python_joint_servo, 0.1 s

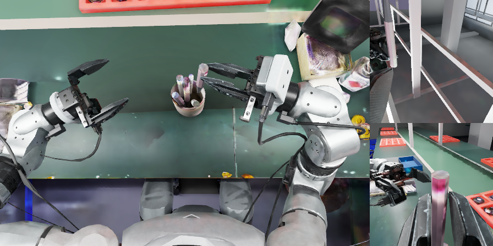R joints -39 -24 -18 -35 40 66 52, 279 -30 298, 33 95 0, 95 -33 -1, 13. L joints -67 94 -101 -5 81 43 52, 291 143 222, 47 -88 4, 88 47 -7, 82. Camera 156 -9 701, 12 4 -99, -1 -100 -4
right.servo_j([-0.674, -0.412, -0.319, -0.607, 0.690, 1.152, 0.902])
right.gripper.move(0.013)
left.servo_j([-1.165, 1.637, -1.760, -0.089, 1.408, 0.758, 0.905])
left.gripper.move(0.082)

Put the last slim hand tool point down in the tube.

right.gripper.move(0.000)
